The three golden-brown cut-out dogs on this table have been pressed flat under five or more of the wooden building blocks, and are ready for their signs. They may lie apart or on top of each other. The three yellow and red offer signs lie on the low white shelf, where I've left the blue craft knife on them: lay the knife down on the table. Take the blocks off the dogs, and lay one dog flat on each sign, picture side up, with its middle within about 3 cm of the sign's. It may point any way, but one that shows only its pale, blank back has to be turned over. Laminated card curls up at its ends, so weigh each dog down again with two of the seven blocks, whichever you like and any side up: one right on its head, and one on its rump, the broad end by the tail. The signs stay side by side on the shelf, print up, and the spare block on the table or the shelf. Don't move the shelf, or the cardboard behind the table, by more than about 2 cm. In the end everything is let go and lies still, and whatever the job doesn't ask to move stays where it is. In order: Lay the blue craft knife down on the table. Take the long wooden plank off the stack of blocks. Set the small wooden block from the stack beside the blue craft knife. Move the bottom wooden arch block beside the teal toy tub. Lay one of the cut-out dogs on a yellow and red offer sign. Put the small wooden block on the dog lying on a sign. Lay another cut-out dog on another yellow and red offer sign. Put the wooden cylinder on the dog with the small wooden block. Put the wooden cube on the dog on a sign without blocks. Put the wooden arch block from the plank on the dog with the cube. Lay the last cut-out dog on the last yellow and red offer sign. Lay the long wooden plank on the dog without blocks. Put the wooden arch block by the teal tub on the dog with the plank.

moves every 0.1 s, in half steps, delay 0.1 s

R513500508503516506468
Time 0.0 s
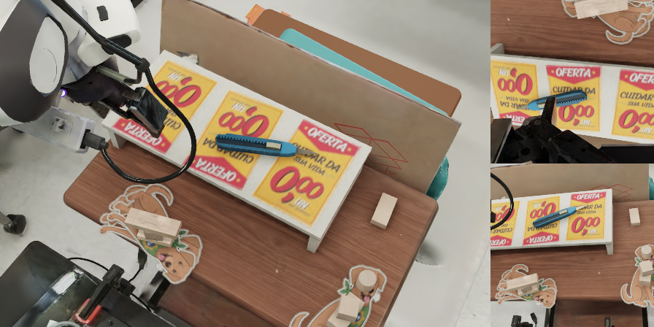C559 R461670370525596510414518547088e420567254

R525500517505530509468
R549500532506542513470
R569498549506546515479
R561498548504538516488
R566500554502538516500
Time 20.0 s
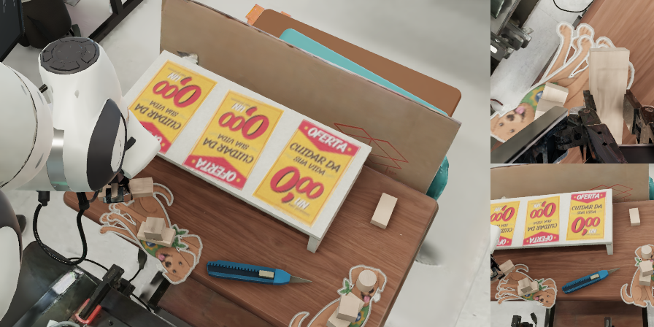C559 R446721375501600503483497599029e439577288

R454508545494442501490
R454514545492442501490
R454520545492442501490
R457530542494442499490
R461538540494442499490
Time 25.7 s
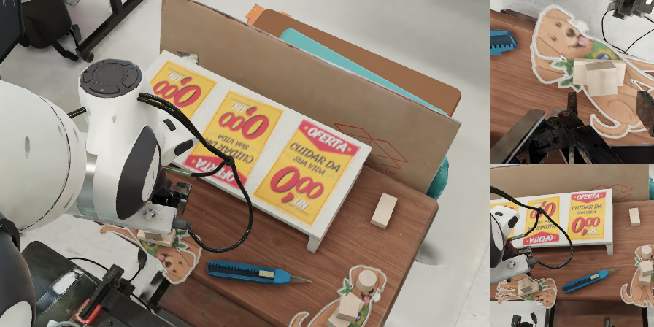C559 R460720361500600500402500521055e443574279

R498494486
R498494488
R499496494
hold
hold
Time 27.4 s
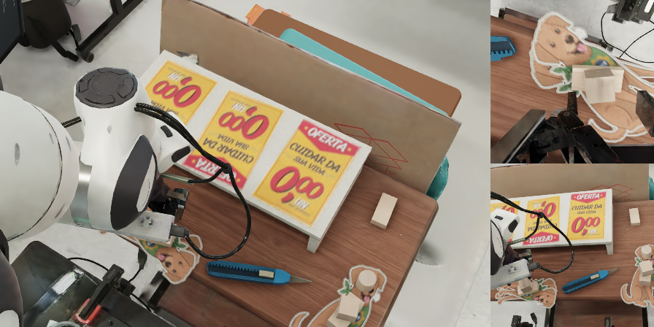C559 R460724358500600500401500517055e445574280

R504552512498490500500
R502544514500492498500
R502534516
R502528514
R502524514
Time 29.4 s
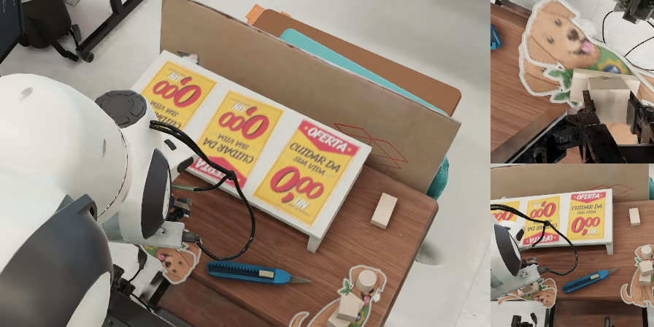C559 R460734361500600501401500512030e452580288

R501500496498500500470
R501500496
R501500496
hold
hold
hold
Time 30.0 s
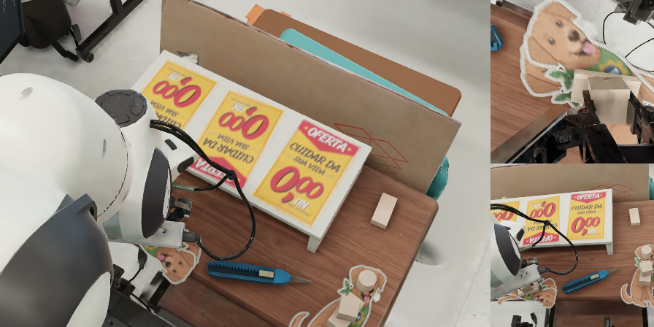C559 R460734361500600500401500512030e452580288

R502482498
R506466497
R533460493500508500490
R563456491502516500490
R575460490502518500490
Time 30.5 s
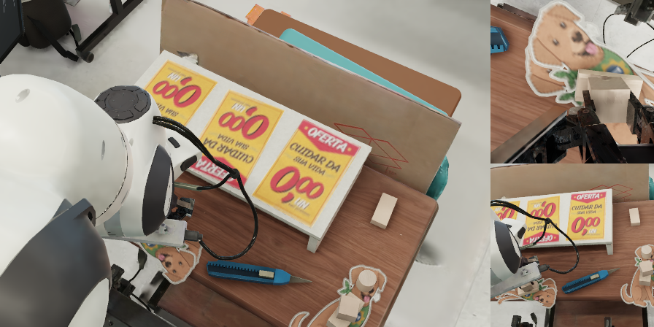C559 R464731360500600499401500515030e453580286

R585470486502520500490
R587480486502522500490
R585486488502522500490
R587496490502524500490
R584504493502524502490
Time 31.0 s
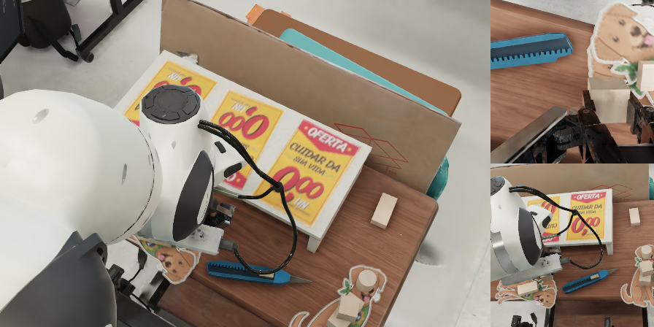C559 R481728357501600499404502529030e455579283

R576510496503522504490
R553512501503518504490
R537522505503516504490
R523530509503514504490
R517532510502512502490
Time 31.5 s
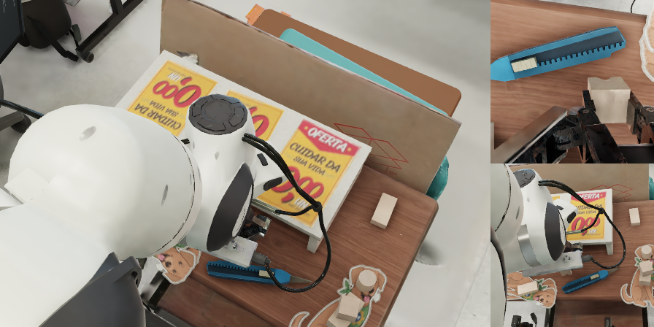C559 R493732354500600498408501540030e460581283

R516530512502512502490
R514526514504510499490
R510518517504508499490
R506518517506504497490
R504518518506502497490
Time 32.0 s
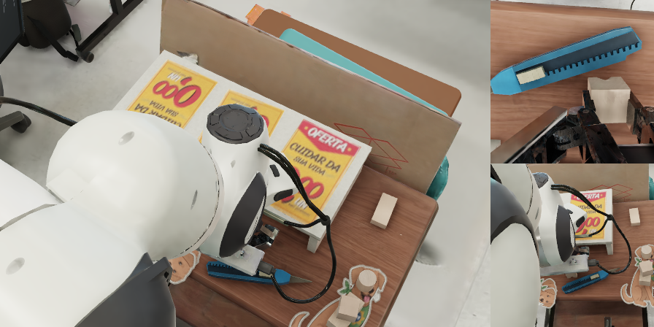C559 R494736354499600497410500544030e463584285

R502518518506502497490
R502520518506502497490
R503514520507502495490
R503510520507500495490
R502504518507500495490
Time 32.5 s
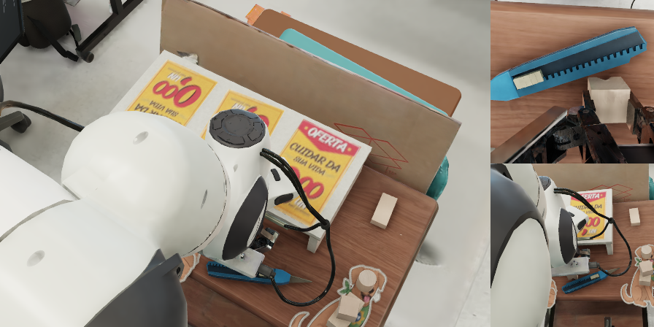C559 R494738354498600497411500545030e464586286

R502502518506500497490
R504500518506500497525
R504500516506500497525
R502502514506500497525
R499502508504500497519
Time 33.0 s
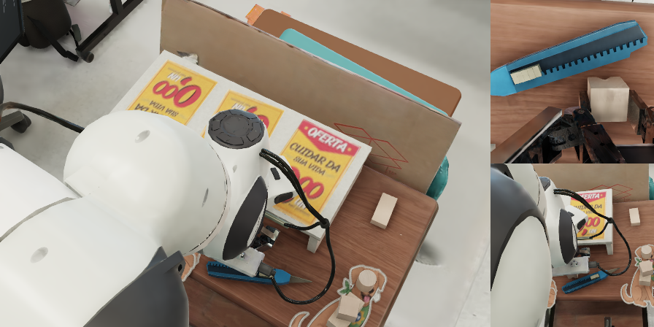C559 R495738355499600499410500545045e464586287

R499502504502500498510
hold
hold
hold
hold
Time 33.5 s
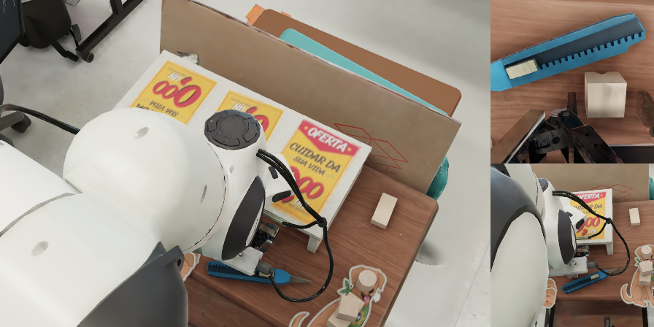C559 R495739356500600500410500545055e463585287

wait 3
R496472499
R492444499
R466430501500494502530
R439424498498490502530
R416426489496486503529
R429444481494488503520
R422460478494486503511
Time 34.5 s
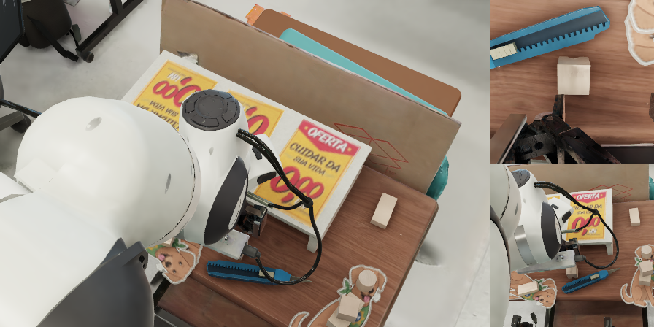C559 R487729360502600503408500540083e458581284

R416474479494486503500
R407482484495484505500
R417484487495488505500
R426484490496490503500
R438484488496492503500
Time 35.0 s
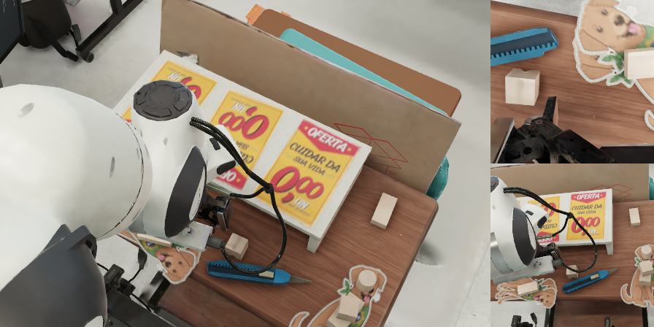C559 R473727361501600501405500532086e452578283

R446486489496494501500
R452488490496494501500
R458488490
R464488491
R470488490498498500500
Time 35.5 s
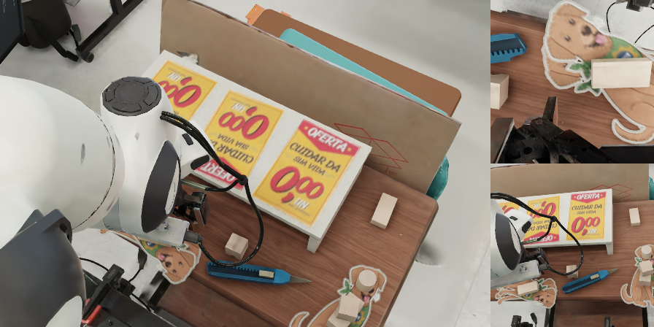C559 R465727361500600501404500528086e449577283

R474488489
R474488489
R474488489498498500500
R479488491
R485488490
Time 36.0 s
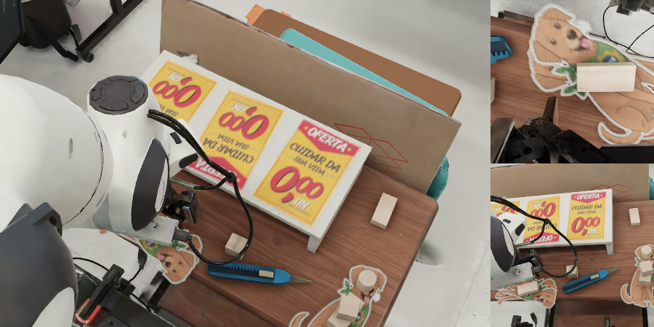C559 R461727361500600500403500526086e448577284

R490488489
R492488489
R492488489
R493488491
R495492491
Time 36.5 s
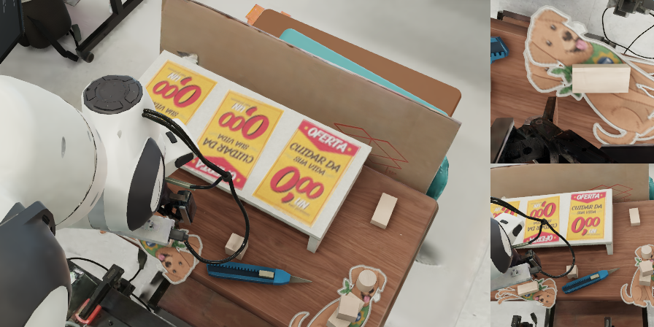C559 R460726361500600501403500526086e447576283

R499494492
R501498494
R501500496
R502502500
hold
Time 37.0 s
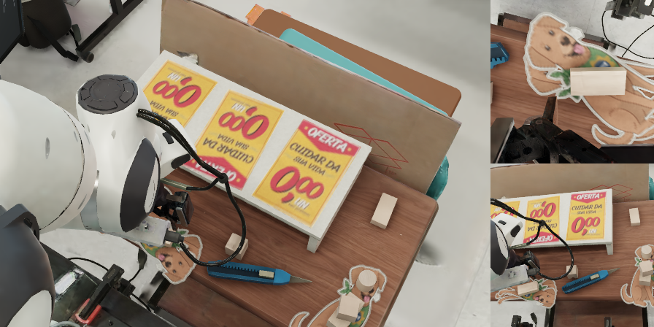C559 R460725360501600500404501527086e446575282

R502502502
R503502504
R503502504
R503502504
R503502504
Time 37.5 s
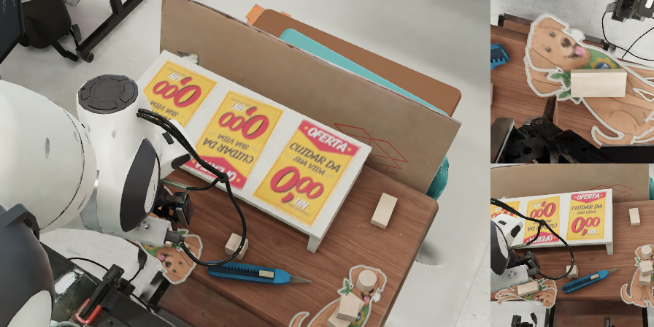C559 R460725360501600500403501526086e446575282

R503502504
R501502504
R501502504
R499502504
R499502504
R498504502
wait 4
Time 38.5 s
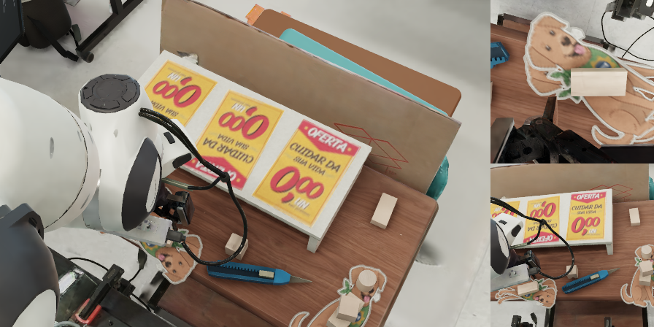C559 R460726360500600500403500526086e447576283

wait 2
R502520502
R502538502
R503552504
R501556508
R498552512
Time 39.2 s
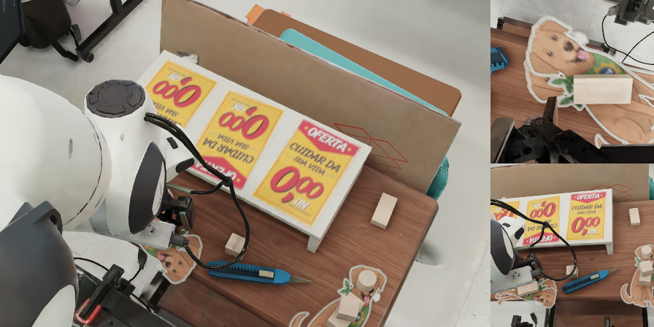C559 R460731359499600498403500525086e450578285

R496542515
R496534515
R498526514506502497500
R498524514506502497500
R498524512506500497500
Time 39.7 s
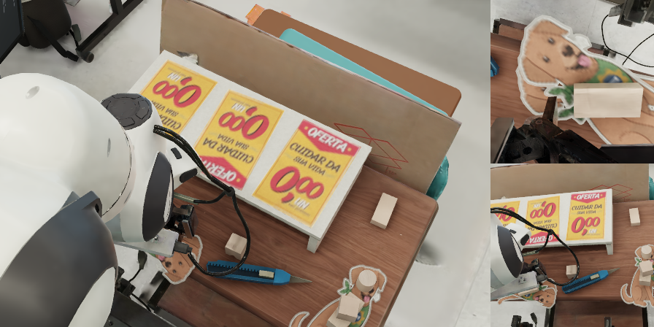C559 R460737359498600498403499526086e453581289

R498522512505500495500
R497518510505500495500
R495512511506502497500
R495506511506502497500
R497504510506500497500
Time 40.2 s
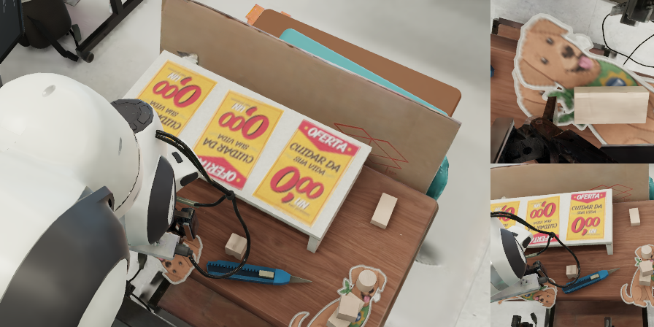C559 R460739359499600498403499526086e454583291

R497502510506500497500
R497502510506500497500
R497502506504500497460
R496502503502500498460
R498502500502500498460
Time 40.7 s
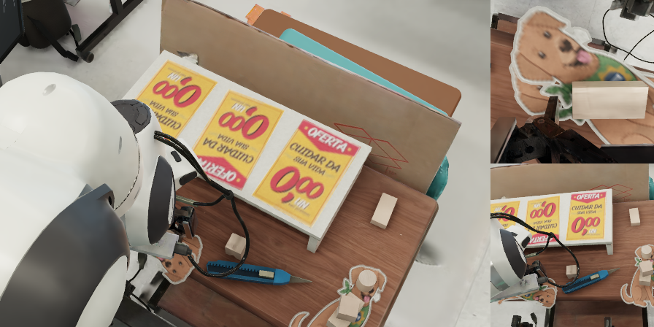C559 R460740361500600500403500526070e454583292

R500500498500500500460
R500500498500500500460
R499500496500500500460
R499500496500500500460
R499500496500500500460
